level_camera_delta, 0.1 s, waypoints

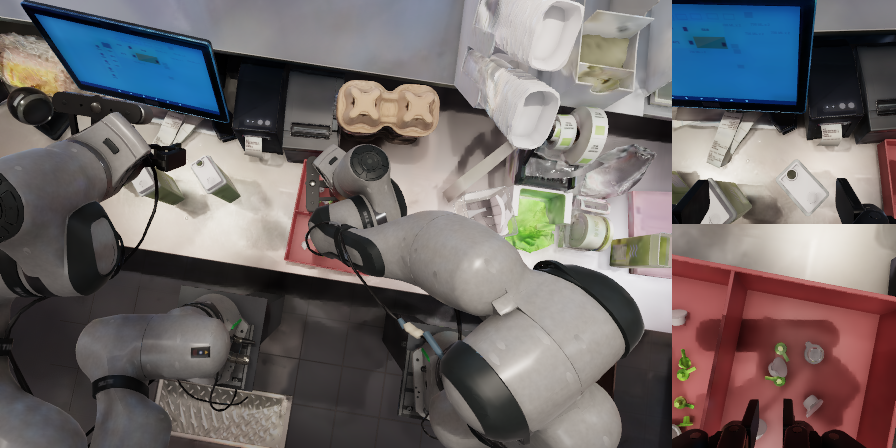R 2 1040 177, -17 99 -1, 1 1 100, 21. L -321 709 218, 5 89 46, 99 3 -16, 89. Camera 1104, 0 99 11, 100 0 0

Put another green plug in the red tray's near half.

R493528506495503483501 L500500500500500500501
